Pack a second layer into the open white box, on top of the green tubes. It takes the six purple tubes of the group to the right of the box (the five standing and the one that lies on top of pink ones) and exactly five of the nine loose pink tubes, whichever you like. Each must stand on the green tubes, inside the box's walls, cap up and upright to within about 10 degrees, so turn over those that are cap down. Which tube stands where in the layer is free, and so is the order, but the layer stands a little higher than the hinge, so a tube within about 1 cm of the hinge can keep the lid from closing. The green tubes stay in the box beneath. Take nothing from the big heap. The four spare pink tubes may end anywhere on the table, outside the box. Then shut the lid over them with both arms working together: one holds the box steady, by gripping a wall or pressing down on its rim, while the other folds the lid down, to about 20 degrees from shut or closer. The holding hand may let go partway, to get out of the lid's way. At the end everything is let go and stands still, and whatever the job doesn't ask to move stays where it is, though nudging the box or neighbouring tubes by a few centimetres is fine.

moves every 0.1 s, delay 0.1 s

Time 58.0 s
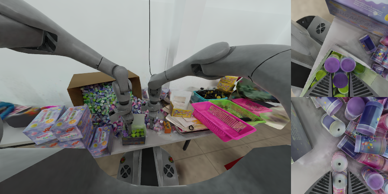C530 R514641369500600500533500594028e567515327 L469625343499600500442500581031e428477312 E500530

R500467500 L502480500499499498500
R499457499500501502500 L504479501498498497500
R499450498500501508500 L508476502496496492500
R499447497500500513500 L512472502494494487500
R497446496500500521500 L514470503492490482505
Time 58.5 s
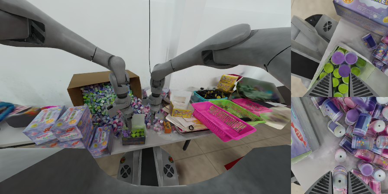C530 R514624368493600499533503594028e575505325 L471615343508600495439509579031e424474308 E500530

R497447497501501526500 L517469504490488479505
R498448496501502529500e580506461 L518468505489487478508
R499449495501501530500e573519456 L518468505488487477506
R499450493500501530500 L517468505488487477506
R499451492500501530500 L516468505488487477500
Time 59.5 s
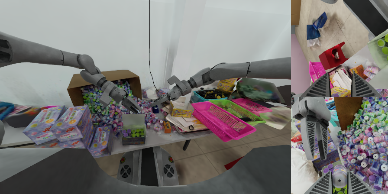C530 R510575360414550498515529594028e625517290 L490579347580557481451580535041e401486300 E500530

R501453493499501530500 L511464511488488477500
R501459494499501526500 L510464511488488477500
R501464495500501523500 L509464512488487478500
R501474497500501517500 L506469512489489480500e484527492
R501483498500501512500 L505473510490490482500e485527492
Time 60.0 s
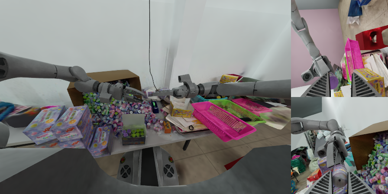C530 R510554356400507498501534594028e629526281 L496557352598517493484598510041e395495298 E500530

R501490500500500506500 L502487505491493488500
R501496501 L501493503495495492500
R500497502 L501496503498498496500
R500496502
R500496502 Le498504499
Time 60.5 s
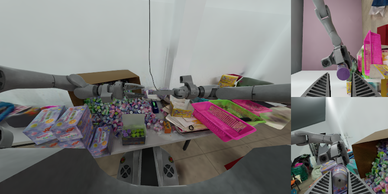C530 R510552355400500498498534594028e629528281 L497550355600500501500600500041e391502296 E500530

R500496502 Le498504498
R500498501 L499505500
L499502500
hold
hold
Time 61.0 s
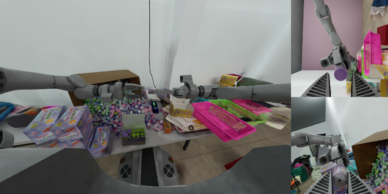C530 R510551356400500498498534594028e628528281 L497551355600500501500600500041e391503296 E500530

hold
hold
hold
L506501501
L513500501500501500500
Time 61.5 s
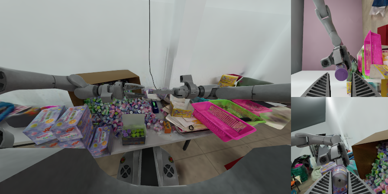C530 R510551356400500498498534594028e628528281 L498551355600500501500600500041e391503296 E500530

L519499501
L521499501500502499500
L516499500e503508506
L512499501e499508501
L504504499498499500483
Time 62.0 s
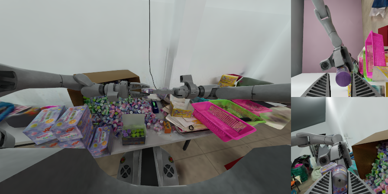C530 R510551356400500498498534594028e628528281 L505550356600500499500600501041e393504299 E500530

L502502499499500499483
L500498501500500499492
L500499501
hold
hold
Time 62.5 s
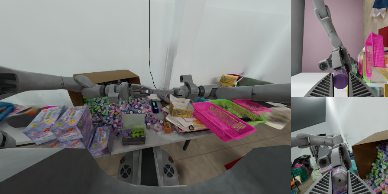C530 R510551356400499498498534594028e628528281 L506551355600499499501600500028e393505299 E500530

hold
hold
R500500500500500500514
R500500500500500500510
R500500500500500500506
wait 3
R505504501499501498500 L494502500500500501500
R510508502499502496500 L488503500500499503500
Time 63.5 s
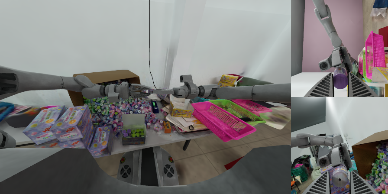C530 R511551356400500499499534594038e629528281 L506551356600499499501600500028e393505299 E500530

R509520504500503490500 L483512500499499509500
R506530506500504485500e503489494 L482519499499499514500
R500540509499506480500e502487497 L482526500499498521500
R495542514500506476500 L482531499498497526500
R493548512499507474500 L481531498499498528500
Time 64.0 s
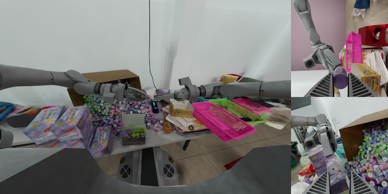C530 R513566359403523506514534593038e629524279 L497562355597524502476597495028e390499294 E500530

R492552510499507473500 L480530498499498528500
R492552509499506473500 L480530500499498529500
R492554510499506473500 L479530500500498529500
R491553509498506473500 L478528500500498530500
R491553508498505473500 L477528500499498530500
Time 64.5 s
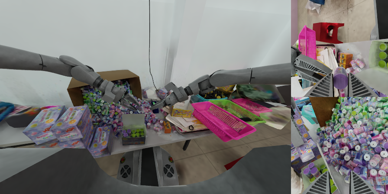C530 R510592367425564518541523588038e625516289 L486581354573569503432572488028e393485290 E500530

R491553507499505473500 L475528500499498530500e524470506
R492555507499505474500e452494554 L473529498499498530500e528474510
R494553504498504479500e454507546 L473529496498498530500
R496555499497503483500 L471528497498498530500
R498546498498501489500 L474529497498498526500
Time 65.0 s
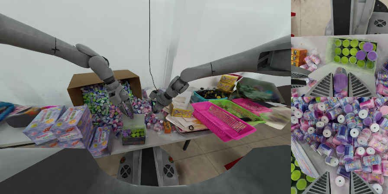C530 R506616372459588524556504583038e607511312 L473596353529596502406529481028e406472295 E500530

R497536498499500494500 L477531497498499523500
R500524499 L485533496498500516500
R500517499e499513501 L492532497499500509500
R501509501e501509500 L497525498500500504500e506512513
R503505500 L499519498
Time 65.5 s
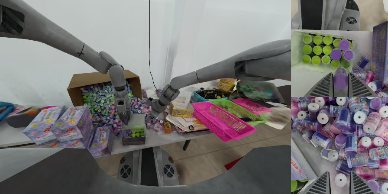C530 R505630372466591523557501582038e599516318 L464610352501600500403501478028e422469304 E500530

R503501501 L500510498
R503501501 L500504499
R503501501
R503501501
R502501501
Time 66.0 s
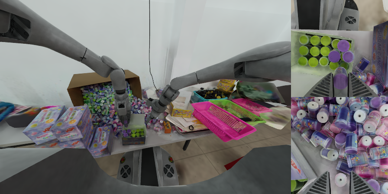C530 R505630372466591523557501582038e599517318 L464613351500600500402500478028e422471305 E500530

hold
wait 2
R500502500 L500503499
R501505500 L501505498
R500504500500499500500 L500504498
R500504500 L499505499
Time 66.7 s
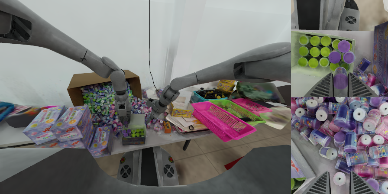C530 R506631372467591523557500582038e599517318 L465614351500600500402500478028e422472306 E500530

R499505500 L499506499
R499506500 L500507499
R498506500 L500507499
R498506499 L499507499
R497507499 L499507500
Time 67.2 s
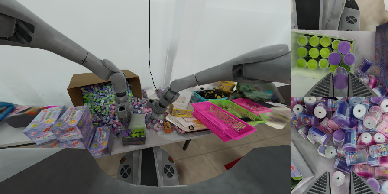C530 R506634372467591523556500583038e599519318 L465617351500600501402500478028e422473307 E500530

R498507500 L499507500
R498506500 L499506500
R498506499 L499506500
R498506499 L499507500
R498506500 L499507500
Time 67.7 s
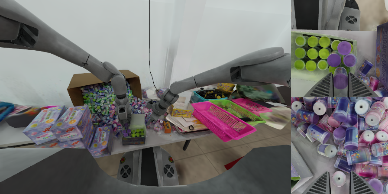C530 R506637372467591523556500583038e598520318 L465620351500600500402500478028e422475308 E500530

R498506500 L499507500
R498506500 L499507501
R498506500 L499507501
R498506500 L499507501
R498504499e502506498 L499504500
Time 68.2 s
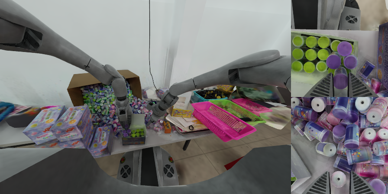C530 R506639372467591523556500583038e598522318 L465623351500600500402500478028e423476309 E500530

R498503499e503505498 L499504500
R500503499 L499506500
R500503500 L499507500
L500506499
L500506498
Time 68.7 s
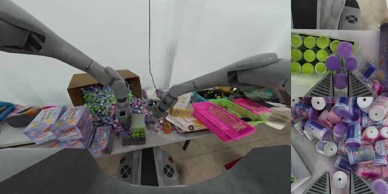C530 R506641372466591523556500583038e598524318 L465625351500600500402500478028e423478310 E500530

L500504498
L500504498
L500504499
L500503499
L499503499
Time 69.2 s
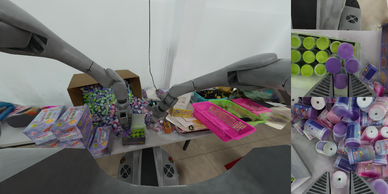C530 R506641372467591523556500583038e598524318 L465627350500600500402500478028e423479311 E500530

L499502500
L500500500
hold
L500499500
L500498500
L500497500
L499498500
L500498500
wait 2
R500500500500500500487 L500498499500500500505
R500500500500500500487 L500499500500500500505
R500500500500500500494
hold
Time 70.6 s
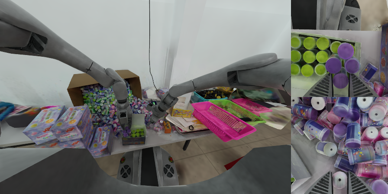C530 R506641372466591523556500583029e598524318 L465627350500600501402500478031e423478311 E500530

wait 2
R500500500500500500507 L500498499
L500495499
R500491500 L500488500
R500481500 L500482501
R501465499499501501500 L502479502501500498500
R502456499499501502500 L504478502501501496500
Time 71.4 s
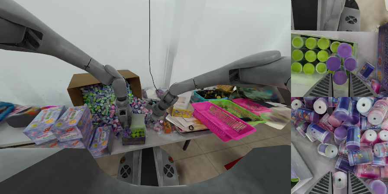C530 R505636372466591523556501583028e599522317 L465622350500600500402500478031e422476308 E500530

R502449499498503508500 L510474502501501489500
R502447496496504514500e533494476 L515469503502501484500
R504449494494507520500e542506465 L519465505503502478506
R508454492492509524500 L523463506503502474506
R508455491491510527500 L523462506503502472509
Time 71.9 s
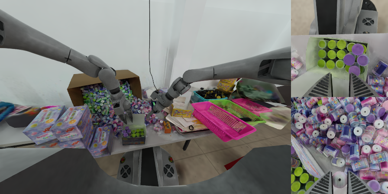C530 R505612369447583519559520578028e612518307 L472608351525597503405525482034e409475299 E500530

R507453493492510528500 L523461506503502471506e457529475
R506454493491510527500 L522460505503502471505e463532479
R505453492491510528500 L520462503502502471500
R505452492491510528500 L519461502502502472500
R506453492491510528500 L517461502501502472500
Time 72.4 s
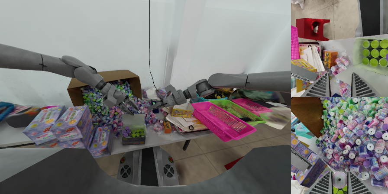C530 R507589364417553518551559563028e627525286 L485587354569572506429569490042e392487289 E500530

R506455491491509528500 L515461501501502472500
R505456491491509528500 L514462500501502472500
R505456491490510527500 L513462499501502472500
R506455491490510527500 L512462499501503473500
R505440499496509526500 L509467499500502476500
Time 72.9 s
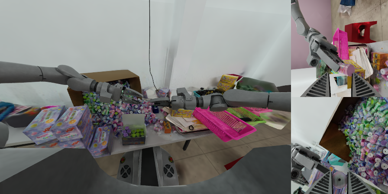C530 R509571357405515526525587542028e631530268 L493563355596529505471596498042e388498289 E500530

R504434502498509526500 L509472499500502478500
R503446504499507520500 L506482499500502485500
R502461504501504512500 L504490500500501490500
R501483501500502506500 L502496501500500496500
R500491502
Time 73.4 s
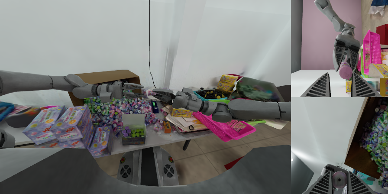C530 R510552356408487536501594534028e632527262 L497550355600500502500600500042e389505294 E500530

R500495502
R500497501
R500498500
R500498500
hold
hold
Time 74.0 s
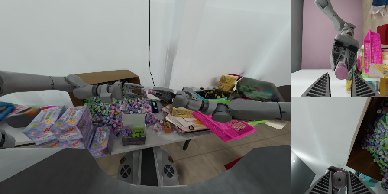C530 R510551357408486537499594535028e632527262 L497550355600500502500600500042e389505294 E500530

hold
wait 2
L507500500500501498500
L514501500500501497500
L518502499
L520500498500501498500
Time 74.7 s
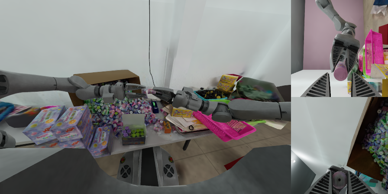C530 R510550357408486537499594534028e632527262 L500551356600498502502600500042e390506296 E500530

L516501498
L511501498
L505501498500501500483e499507500
L502501498500501500483e498507499
L499503498498500500491
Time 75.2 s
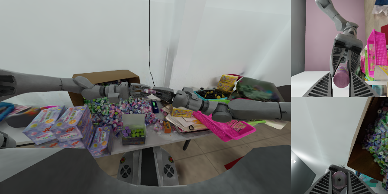C530 R510550357408485537499594534028e632527262 L506550356600497500503600501031e392507298 E500530

L499501498
L499501498
L499501498
L499501499500500500507
hold
R500500501500500500514
R500500501500500500510
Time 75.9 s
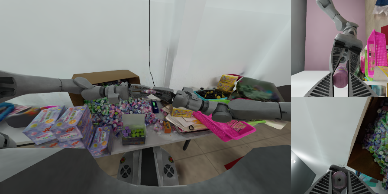C530 R510550357408486537499594534030e632527262 L506550356600497501503600500028e391508297 E500530

R501500501500500500506
R501499502
hold
hold
R507503499501500498500 L495501499500501501500
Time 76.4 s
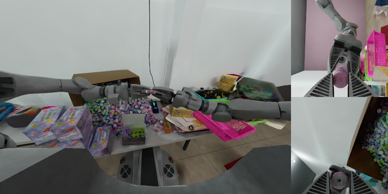C530 R510551357408486536499594534038e632526262 L505551355600497501503600500028e391508297 E500530

R513506497502500495500 L489503499500500502500
R513510502506497490500 L486511498500500508500
R508508502504498492500 L491509498500500508500
R503504500501499496500 L497500500500500503500
R499502498 L500497501
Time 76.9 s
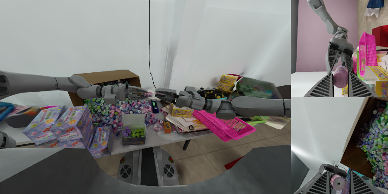C530 R515554358406492534506592538038e632525261 L501554354600505500495600500028e390506295 E500530

R499503498
R499503497
R499503497
R499502498
hold
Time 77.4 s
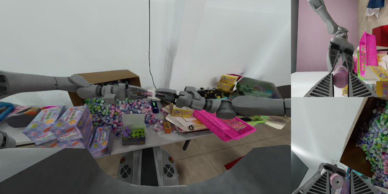C530 R515555357406493534507592538038e632525261 L501554354600505500495600499028e390506295 E500530

hold
R506519505505498485500 L493520494500500515500
R506519505505498486500 L493520494500500515500
R505502506503500495500 L496501498502500506500
R501498502 L500498500
R501499502
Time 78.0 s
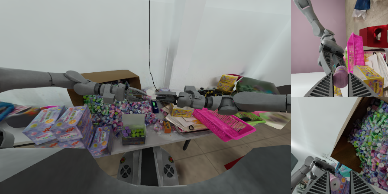C530 R516560358405503532518589542038e632524261 L500559353598518500482598499028e388503292 E500530

hold
hold
R508521507506500480500 L491527494501499520500
R516543515512498461500 L483553488501498540500
R512523513510499473500 L486533491502499530500
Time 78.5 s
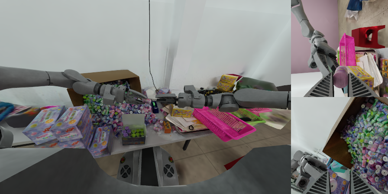C530 R518568360407520531533582547038e632524262 L498567351595532501468595497028e388501291 E500530

R502500504504499493500 L492511497502500516500e500483491
L498498501502500504500
hold
hold
hold
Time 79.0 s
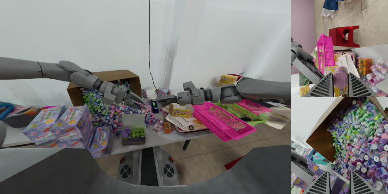C530 R520571362411531532544573552038e632521263 L496572349586550502450586498028e387494287 E500530

R504513504504499489500 L493517496500501513500
R508526508508497477500 L487532491500501525500
R508531509508493473500 L487530490501501529500
R508534508506490473500 L486529491502501529500
R509541506504488472500e487465543 L484528490502501530500
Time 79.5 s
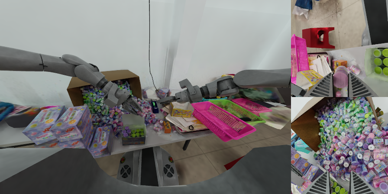C530 R523579366421552531559552562038e631511270 L490585345565576500424565497028e391487288 E500530

R511541507503488472500e482472544 L483528489501500530500
R512545503501487473500 L481527489501500530500
R512543504501486474500 L480527489500501530500e544474524
R512540507500484474500 L482529489500501527500e544483526
R512539507499484474500 L485532489499501523500
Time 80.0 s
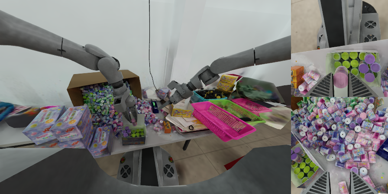C530 R527596371446581521559519579038e619495292 L480599341519598501402519496028e407472296 E500530

R512539507498483474500 L490533490499501515500
R512538506497482475500 L495532493500501509500
R511538507495482476500e443505544 L498525496500501504500
R510537507494482477500e441514540 L500518497
R509540504494485481500 L501510498
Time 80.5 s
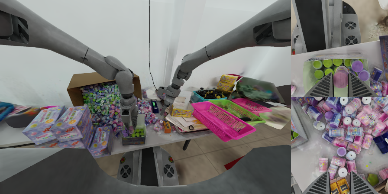C530 R533613377480598507536500593038e595489314 L476612338500600501400500497028e420472305 E500530

R506540503495487484500 L501504499
R504538501497492490500 L501502499
R503536499498496494500
R503527498499499497500
R501519499
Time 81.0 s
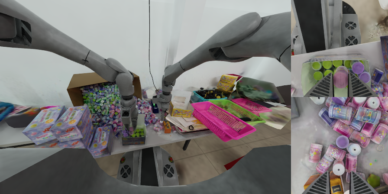C530 R535630378499600501521500598038e577499324 L476614338500600500400500497028e420473306 E500530

R501510499e503510502
R501504500e504507501
R502502499
R502501499
R502501499
